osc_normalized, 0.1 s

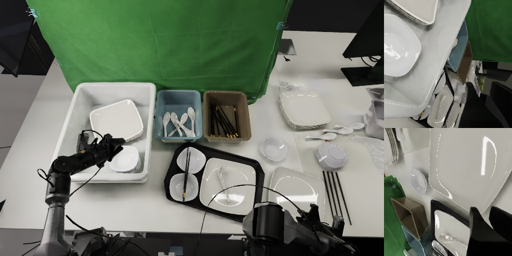R 104 -469 129, 62 1 -78, -78 10 -62, 23. L 298 219 280, 69 -50 -51, 37 -36 86, 29. Camera -115 -37 1039, 55 -1 -84, 3 -100 3

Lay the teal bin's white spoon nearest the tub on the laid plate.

[0.088, -0.008, -0.008, -0.001, 0.078, 0.085, 0.52, 0.000, 0.000, 0.000, 0.000, 0.000, 0.000, 0.41]
